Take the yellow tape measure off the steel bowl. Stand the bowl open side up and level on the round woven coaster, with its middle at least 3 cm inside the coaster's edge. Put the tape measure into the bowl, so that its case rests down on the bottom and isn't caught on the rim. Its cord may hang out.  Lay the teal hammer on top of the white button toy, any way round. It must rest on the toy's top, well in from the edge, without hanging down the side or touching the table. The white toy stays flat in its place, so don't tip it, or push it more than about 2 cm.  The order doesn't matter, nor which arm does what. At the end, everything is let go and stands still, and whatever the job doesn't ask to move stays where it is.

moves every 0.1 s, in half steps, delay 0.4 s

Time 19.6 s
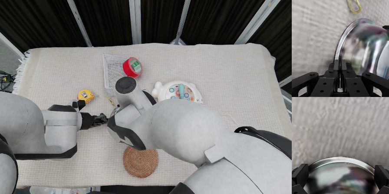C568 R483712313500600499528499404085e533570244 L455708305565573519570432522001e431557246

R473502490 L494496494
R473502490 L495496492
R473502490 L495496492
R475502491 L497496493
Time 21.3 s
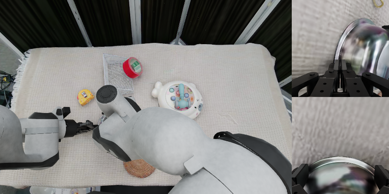C568 R470712306501600499529499404085e528571242 L442708297565573519570432522001e427556242

R491502499 L512496500
R491502499 L512496500
R491502499 L512496500
R491502499 L512496500
R489496498500500507500 L513486501500502500499
R488488497498500511500 L515474502498502506499
R486488496496500517500 L516468501496500510499
R484488495495500518500 L514470500495500511499
R477492492495500523500 L507474497494502513499
R473490490494500525500 L505472496493502515499
R469490490493500526500 L502468497493502519499
R464490489492498528500 L502466494492502521499
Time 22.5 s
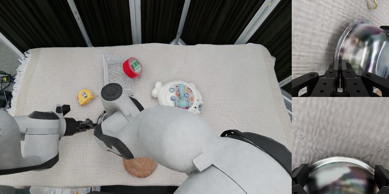C568 R469710306494600497528499404085e531570243 L442703298561577519574437523001e429552236

R460492489491498532500 L499464494492502523499
R458490488489500536500 L499462494491502525499
R459490486491500537500 L503464495490500527499
R460490489491500537500 L505468496488500526499
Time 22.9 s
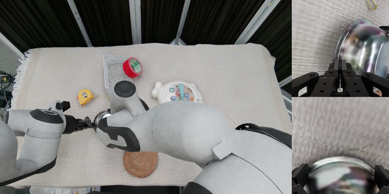C568 R466709305478597493528500404085e538571246 L440698297550585516582448525001e432548227

R466490490491500532500 L513474499488502526499
R472492492492500531500 L517478499487502527499
R484492495494500525500 L529482502489500529499
R492494497494500520500 L537484505490500527499
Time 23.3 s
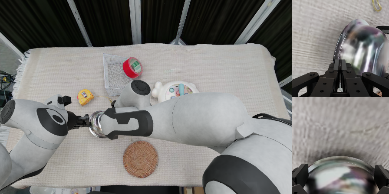C568 R460708303456589487528499404085e549575253 L437690297532594511590466527001e435545216

R496494500496498517500 L541490507491500525499
R491492499496498517500 L536492506490500522499
R491490499495500516500 L535494505492500521499
R492490497496500514500 L538494508492500516499
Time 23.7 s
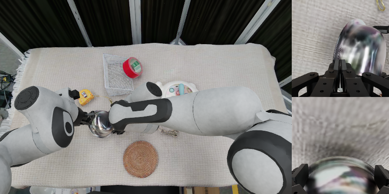C568 R458708302440578482528500404085e561583259 L441684297513599505595486528001e437544209

R494492501497500508500 L538498508494500510499
R496494500 L535500508496500507499
R499498502 L533502507497500505499
R502502501 L536502506496500507499
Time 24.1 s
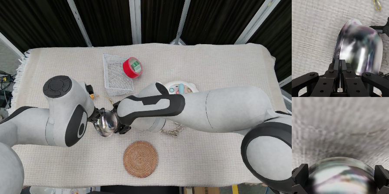C568 R459708302433572480528500404085e568588262 L447681299498600500596502529001e440544209

R508504503 L535502505
R512506503 L530502505
R517506506 L532494506500500493499
R522506507 L535486508501500487499
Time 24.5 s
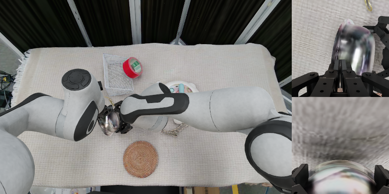C568 R460708303432570480528500404085e570589262 L453679301492600498595508529001e441545210

R527506506 L544480514506502475499
R529506507 L548478514510500466499
R532506506 L554492513510500462499
R532504506 L554506513510502462499
